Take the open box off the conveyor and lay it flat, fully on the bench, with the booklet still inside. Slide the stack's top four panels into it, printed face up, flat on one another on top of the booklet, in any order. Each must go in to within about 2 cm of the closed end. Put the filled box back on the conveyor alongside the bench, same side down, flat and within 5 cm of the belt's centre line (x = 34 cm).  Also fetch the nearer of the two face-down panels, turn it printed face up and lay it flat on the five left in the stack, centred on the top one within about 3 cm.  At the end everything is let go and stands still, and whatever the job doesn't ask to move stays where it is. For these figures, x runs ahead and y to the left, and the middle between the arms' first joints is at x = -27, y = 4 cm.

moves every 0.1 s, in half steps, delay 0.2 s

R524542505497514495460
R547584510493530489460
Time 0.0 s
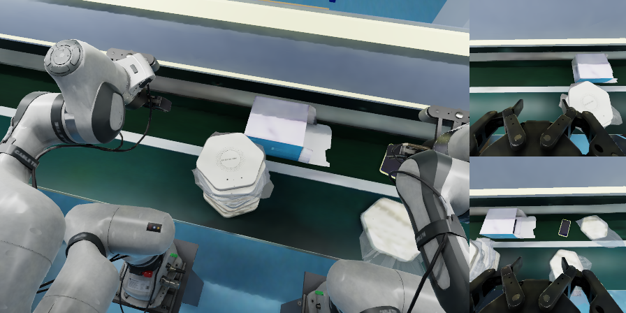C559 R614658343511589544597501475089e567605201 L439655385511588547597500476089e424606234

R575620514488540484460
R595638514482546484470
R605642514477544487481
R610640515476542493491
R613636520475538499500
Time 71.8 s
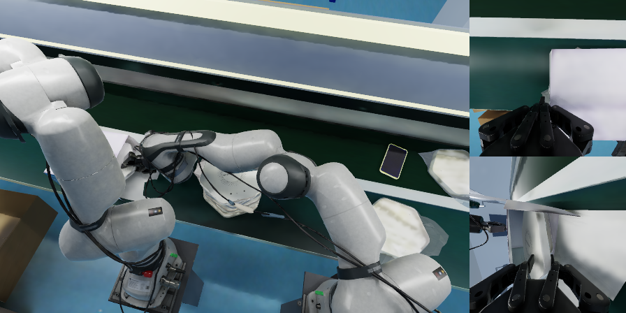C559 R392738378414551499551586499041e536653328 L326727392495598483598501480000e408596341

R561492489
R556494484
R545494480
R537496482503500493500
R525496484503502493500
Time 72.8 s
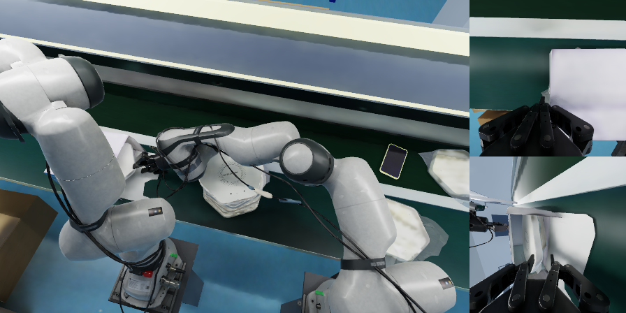C559 R403737377413550499550587498041e546650334 L326727392496598483598501480000e408596341

R512496497503502495500
R510498498
R508502500
R506506501
R502506502
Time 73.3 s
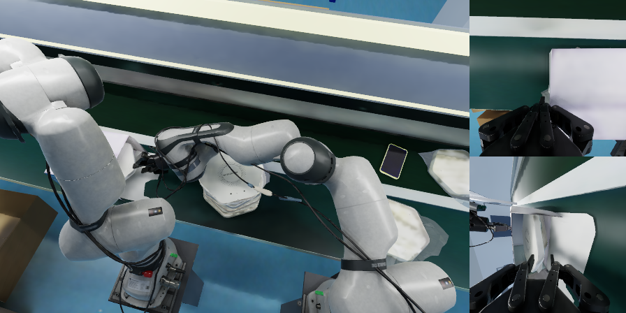C559 R404736376414551500551586499041e546648334 L326727392496598483598501480000e408596341

R500504502
hold
R496500501
R496498501
R496498501
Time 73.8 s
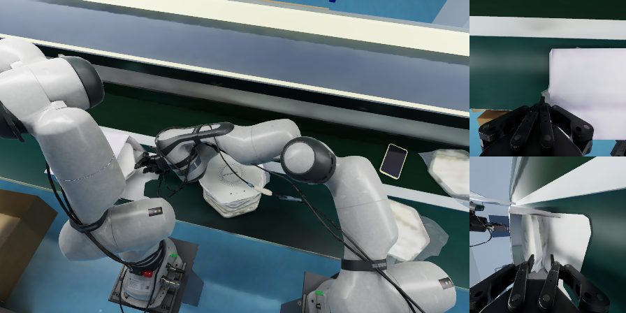C559 R405737377415552500552585499041e547648334 L326727392496598483598501480000e408596341

R496498501
R496498501
R496498501
R496498501
R496498501
R492492502500500508474
R486484503500500516474
R472486504500500518478
R461494511500502516489
R452504517499502513500
R440506517501502512500
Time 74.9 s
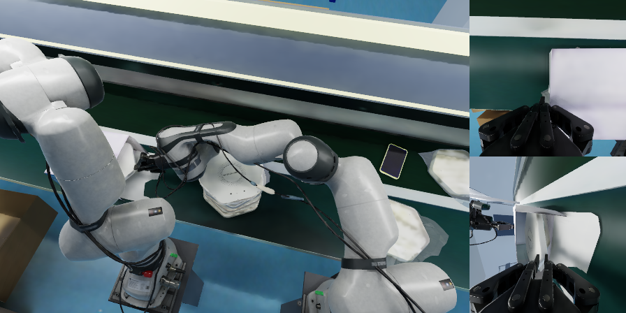C559 R403734376412547500547588500015e547650334 L326727392496598483598501480000e408596341

R436506516500502510500
R436506516502502510500
R442508517502502508500
R449510518502500508500
R459512517499500506500
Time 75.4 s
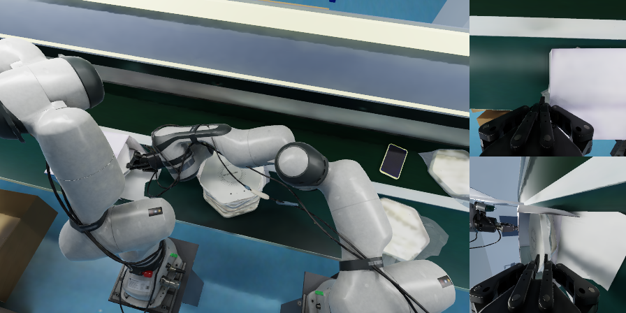C559 R394733377410543500543590499015e542655333 L326727391496598483598500480000e408596341

R465516516
R472518514
R478518511498502502500
R484518510
R487520507
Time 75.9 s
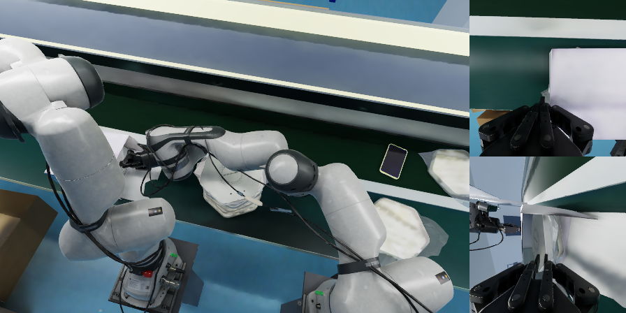C559 R388732379408540500540592500015e538658330 L326727391496598483598500480000e408596341

R491520506
R493518506
R493518504
R493516504
R495516503
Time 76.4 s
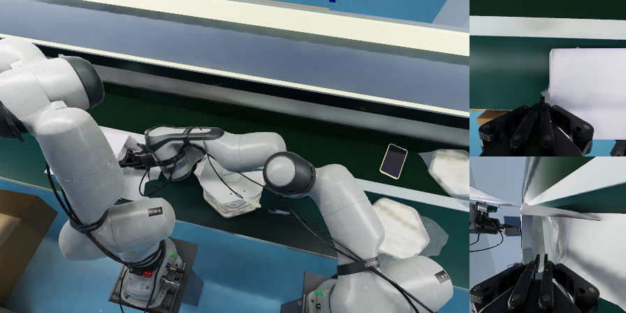C559 R388732379408539501539592500015e536660329 L326727391496598483598500480000e408596341

R496512501
R498506502
R498498502
R498494502
R500492502
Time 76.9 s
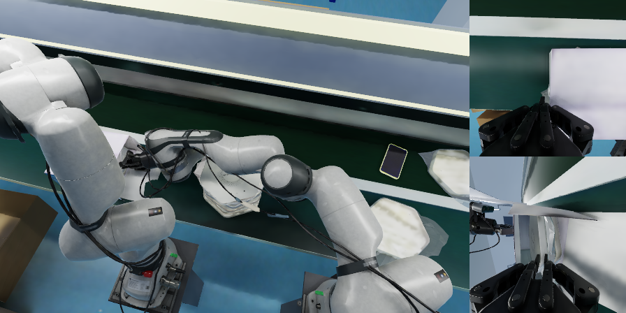C559 R387735379408540501540592499015e536662329 L326727392496598483598500480000e408596341

R500492500
R500494500
R500494498
R500494498
R500494498
R500494498
R538466494502498498500 L484458503
R577438489 L471414506
R614414487 L482374502
R644406484503494497500 L497348495
R661412477503492497500 L545364480
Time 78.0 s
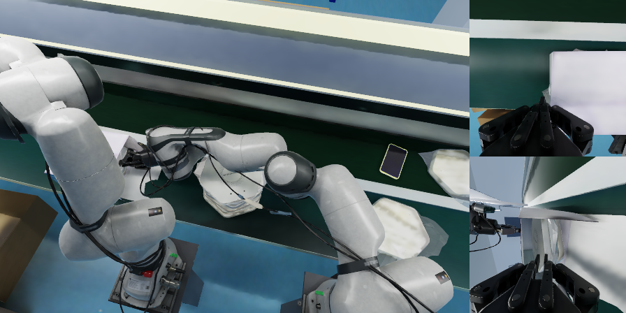C559 R391728381408538501538592498015e543657332 L325720393497598482598500480000e409594338

R669422467503490497500 L588388472
R669432460505492497500 L628426466
R666436455506492499500 L653454458
R665442451504494501534 L661472452
R665446451505494503534 L665476449
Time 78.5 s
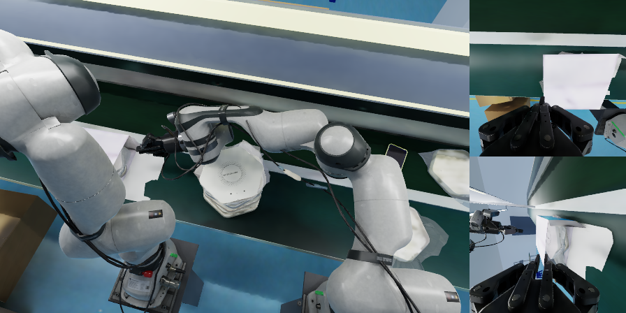C559 R416709382406534499534594500015e570644339 L337698392495598481598501480000e415585323

R667452451505496505531 L665476449
R669456448504496507521 L663472452506498499500
R670464444502496510511 L661472452506500499500
R669468442503498512500 L659472452506500499500
R669476438503500514500 L658478453506498501500
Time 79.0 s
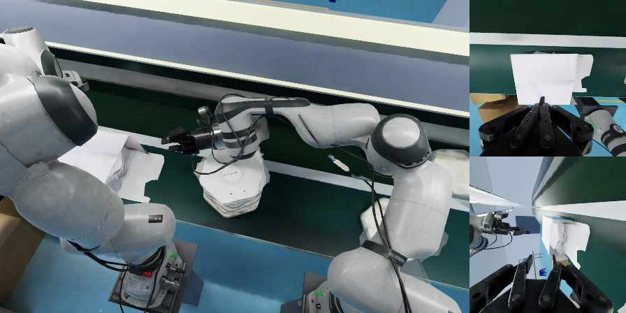C559 R444698379404528498528596500050e600638336 L366693385496598480598500480000e422579302

R664478437503502516500 L656484453506498501500
R660482436504504518500 L654496454506496501500
R658482436504506520500 L654508454506494501500
R654484437504506520500 L654526454506490499500
R652486436504508520500 L656538455505488497500
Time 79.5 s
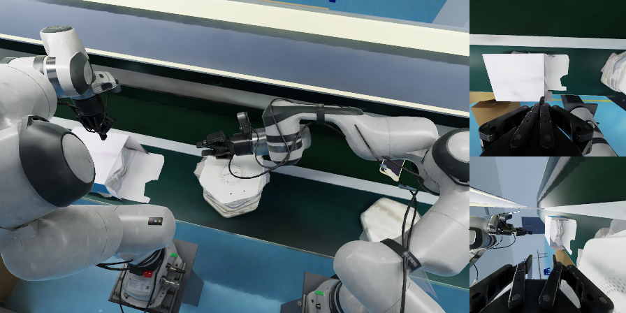C559 R474696372402521500521598499050e628638322 L395689379495598480598501481000e426579284

R652490436504510520500 L654552456505486495500
R650496436506510517500 L651562460505484495500
R649504434507510515500 L648568465507482494500
R649510434507510513500 L648572467507482494500
R651518432508512508500 L646572468507480494500
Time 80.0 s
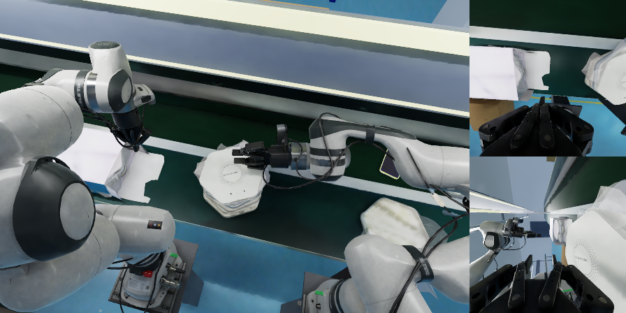C559 R503695365401509507509600497050e649638297 L422697371495598479599502487000e428580275

R648526430508512507500 L646572468507480496500
R646538429507512503500 L641578471507482496500
R642548430507512503500 L635586472507482494500
R621564436506510501500 L617600484507486494500
R602576443506510501500 L599612492509490494500
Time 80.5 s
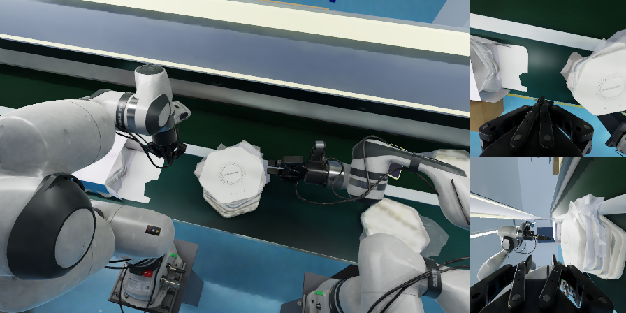C559 R531699356401502517501600497050e657635270 L448709364497598481600502496000e429580277

R566580455506508499500 L592584500505492497500
R538580467508504500500 L595554504503492495500
R516572482508502500500 L596526507503494495500
R504564491510500500500 L595508514503494495500
R496550499510500500500 L587502515503494495500
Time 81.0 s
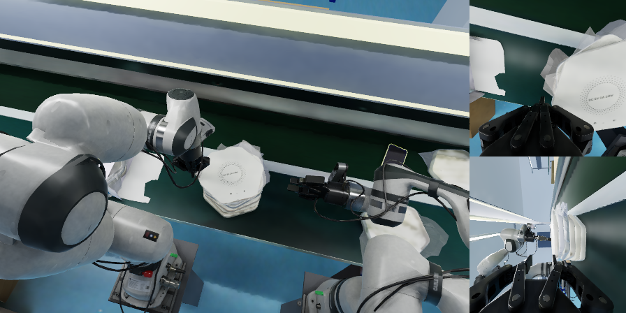C559 R546714348403502523501600495050e658634259 L465722361497599483600502498000e432578287

R492538502511500502500 L583504514503494495500
R493522504509502502500 L572506513501494494500
R493510506509502502500 L566510510499494494500
R495502505509502502500 L555512508499494494500
R495500503511502502500 L545510510499494494500
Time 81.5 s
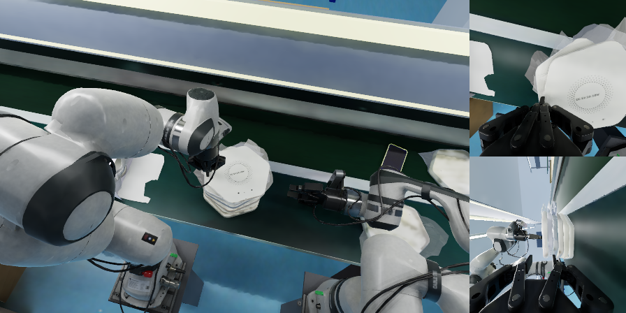C559 R546721348402502522501600495050e659637263 L477720362497599485600503498000e435578291

R495500503511502502500 L535510509501494494500
R494500501509502502500 L526510507501494496500
R494500501507502503500e501506504 L520510506501494496500
R497500503 L518510506501494496500
L518510506501494494500
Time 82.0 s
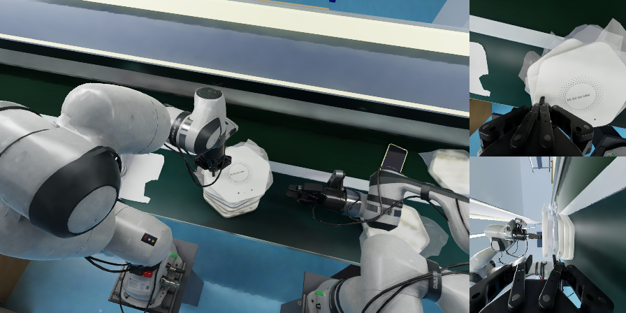C559 R545721348403501522500600499050e659638263 L480720362497599484600503499000e436578293

R501498504 L518510506501494494500
R501498504 L516510507501496496500
L513510505
L511510504
L507510503
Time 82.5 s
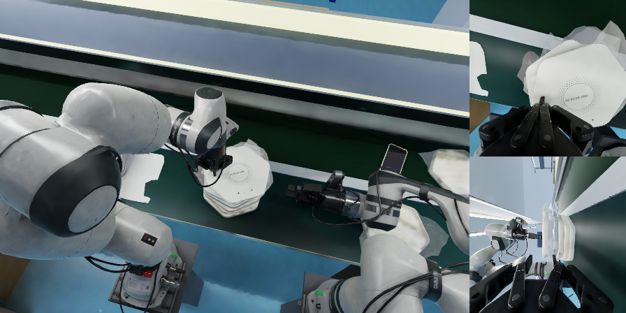C559 R545722348403500523500600500050e659639263 L482720363499599485600501500000e436578294

L504510501
L502510500
L502510500
L502510500
L502510500
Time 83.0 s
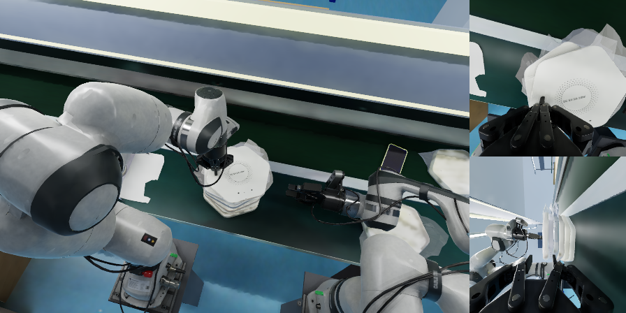C559 R545721349403499523499600500050e659639264 L482720363500599485600501501000e436578294

L502510498
L500510498
L500510498
L500510498
L500510498
L500510498
L500510498
L500510498
L500510498
L500510498
L500510498
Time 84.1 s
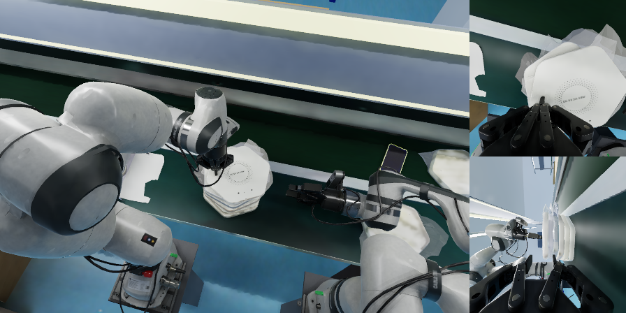C559 R545722348403500523500600500050e659639264 L482720363500599485600501501000e436578294

L485492497
L471472498
L446474496
L423476493
L410484489
L402492485
L421508485502506502500
L440524487503506503500
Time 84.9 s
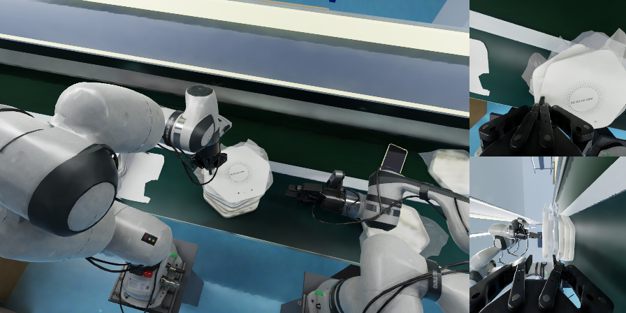C559 R545722348403500523500600500050e659639264 L475720364501599484600499504000e434578293

L459518491503508503500
L470508494503508503500
L492498500502508502500
L509494504502508502500
L525492503502508502500
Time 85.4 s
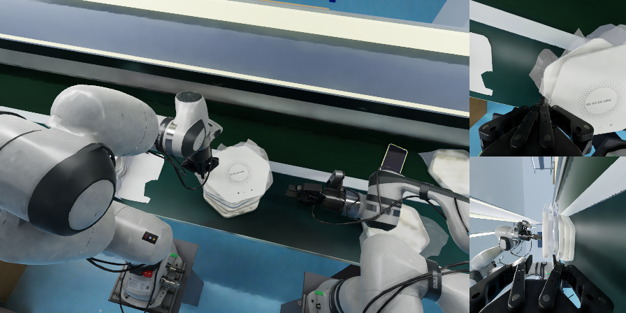C559 R545722348403500523500600500050e659639264 L470724362501599483600500505000e434578292

L540490503502508502500
L544488505
L546488504
L542488505
L538488506
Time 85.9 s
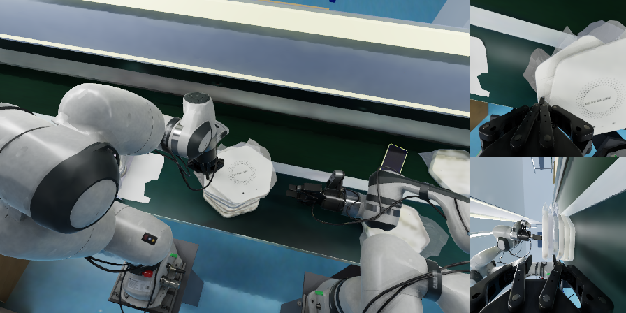C559 R545722348403500523500600500050e659639264 L476724361500599484600500501000e435578294

L532488505
L528488506
L522488505
L517488504
L513488505
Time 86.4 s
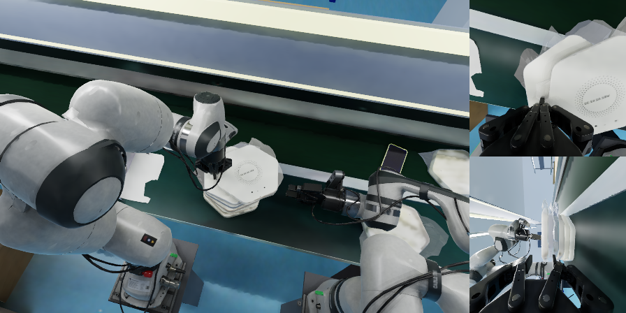C559 R545721348403500523500600500050e659639264 L482724362500599483600501501000e437578296

L507488505
L505488505
L503488503
L503488503
L503488503
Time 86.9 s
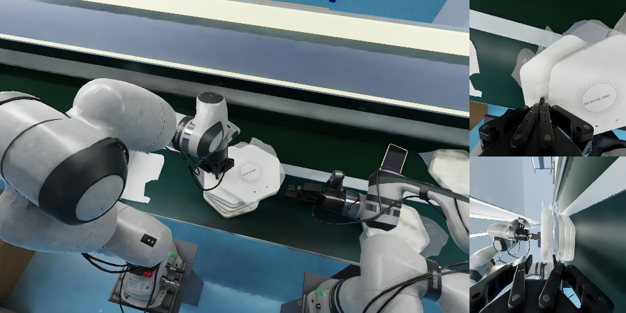C559 R545721348403500523500600500050e659639264 L483724362500599483600500501000e437578297

L500488502
L498490500
L496492499
L495494497
L493496495
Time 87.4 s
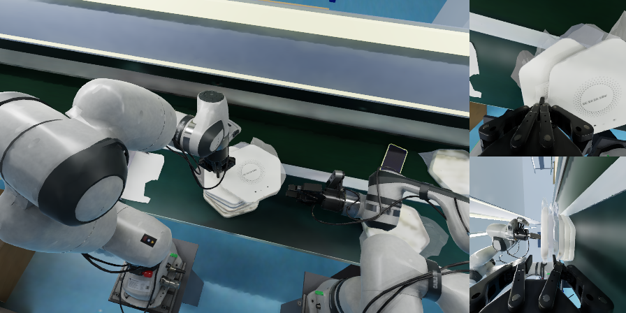C559 R545721348403500523500600500050e659639264 L484723363500599484600500501000e437578297

L492498493
L493500495
L495502497
L495502497
L496502499
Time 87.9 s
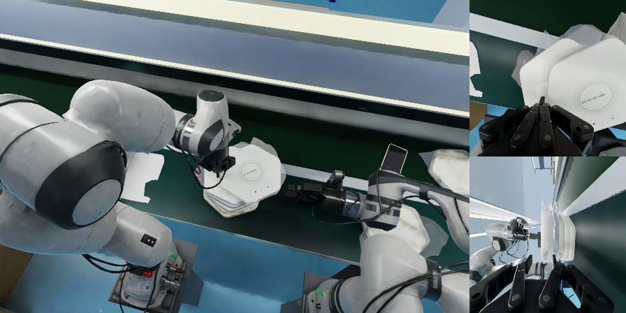C559 R545721348403500523500600500050e659639264 L484722362500599484600500501000e437578296

L496502499
L496502499
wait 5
R477500509 L463472510
R453500521 L424444519
R436500526 L388420523
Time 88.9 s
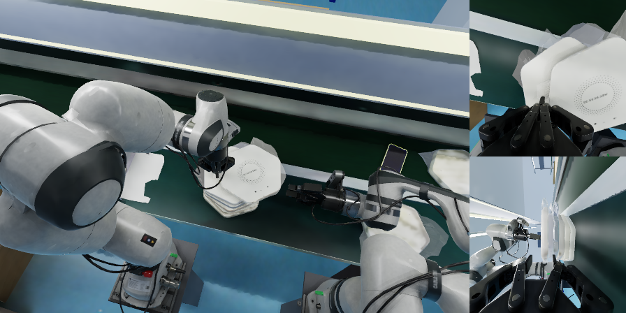C559 R545721348403500523500600499050e659639265 L483722362500599484600500501000e436578293

R427502531 L364408526500506500500
R432504527 L352410518498510500500
R442506523 L349416513496514501500
R463506518 L350424509496516501500
R479506517 L352428508494516501500
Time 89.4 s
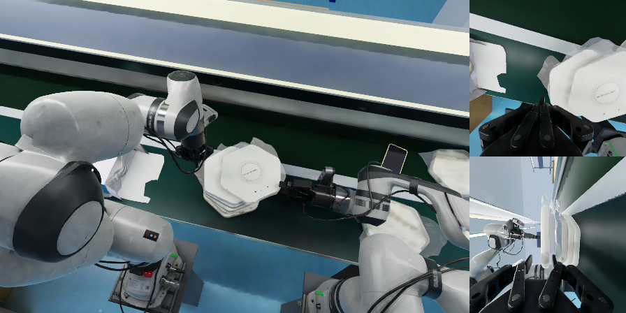C559 R535721351402501522501600499050e660643269 L461708366500598481600500501000e430579281

R491506514 L353428510492516502500
R495506513 L354426514490516502500
R495506513502502500460 L352426518490518502500
R495506513502502500460 L351426519490518502500
R494504511500502502460 L349426519489516505500
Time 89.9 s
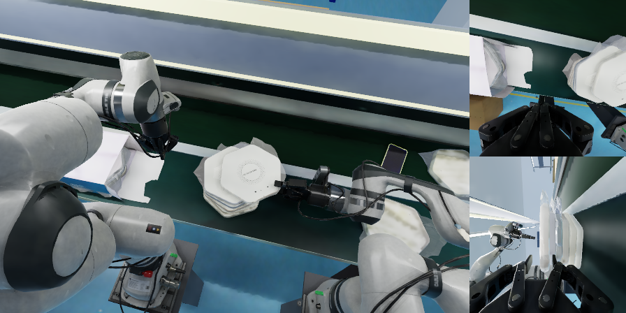C559 R533721352402501522501600499046e660646271 L434695367499598478600500494000e428582271

R494502510500500502464 L347426520489516505500
R481460508500498502474 L345426520486516503500
R471418506500496502479 L343428522486516503500
R439392510500494500479 L349434523484516503500
R415384506498490498479 L356440524484514503500
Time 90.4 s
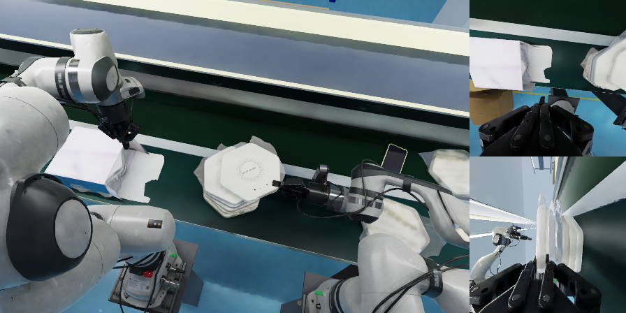C559 R531718355403500524500600500021e660647273 L408681368496597475599500486000e427582271

R390402504495488497490e487492562 L370450523484514503500
R374422505495486497490e480514593 L380456521484512503500
R361442510493484495490 L396464519484510503500
R354454516493484495490 L407468516487510505500
R354462526493486495490 L421474515487508505500
